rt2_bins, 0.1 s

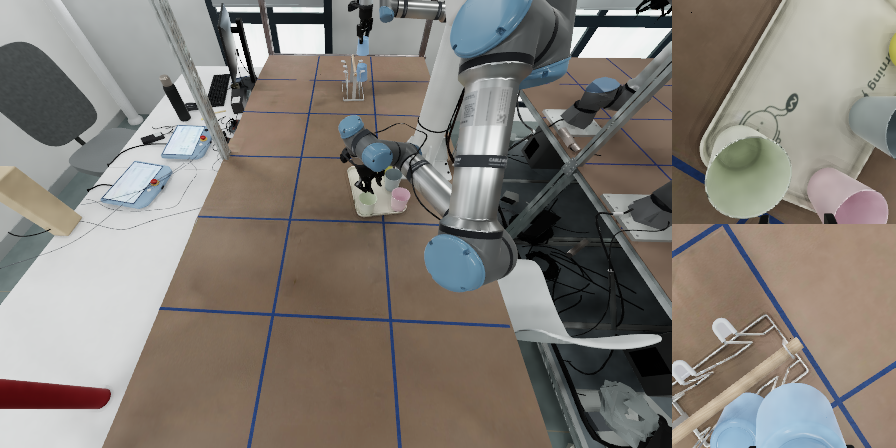R 280 -746 263, 0 0 -100, -55 -84 0, 63. L 254 334 149, -35 -8 -93, -70 -64 32, 41. Camera 377 1054 914, 3 -58 -82, -100 -4 -1

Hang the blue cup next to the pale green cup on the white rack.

0 128 128 128 128 128 128 140 133 131 128 128 120 128 134
